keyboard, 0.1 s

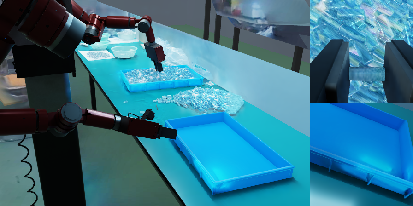R 27 430 798, 86 37 34, 46 -31 -83, 78. L 24 502 1676, 25 96 10, 42 -2 -91, 20. Camera 584, 0 39 92, 100 0 0

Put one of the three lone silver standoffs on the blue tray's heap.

R> x1 L> f2 w8 i1 e1 x13
